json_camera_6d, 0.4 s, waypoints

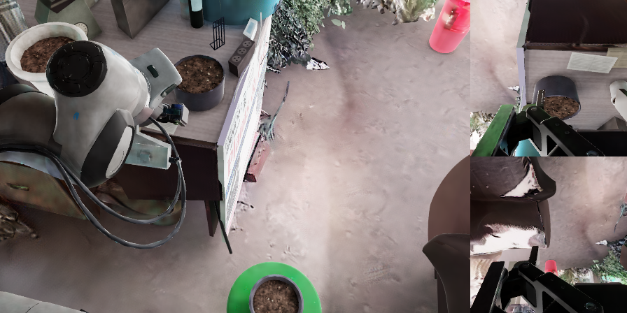R 508 192 509, 19 8 98, -92 -34 21, 88. L -155 -79 775, 7 6 100, -99 -12 7, 77. Camera 1111, 0 -54 -84
{"right": {"position": [0.508, 0.192, 0.509], "rotation": [-0.349, 0.937, -0.011, -0.918, -0.339, 0.205], "gripper": 0.088}, "left": {"position": [-0.155, -0.079, 0.775], "rotation": [-0.123, 0.991, -0.054, -0.990, -0.119, 0.074], "gripper": 0.077}}

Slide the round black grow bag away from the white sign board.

{"right": {"position": [0.508, 0.192, 0.509], "rotation": [-0.349, 0.937, -0.011, -0.918, -0.339, 0.205], "gripper": 0.088}, "left": {"position": [-0.115, -0.102, 0.849], "rotation": [0.057, 0.996, -0.072, -0.998, 0.055, -0.034], "gripper": 0.076}}
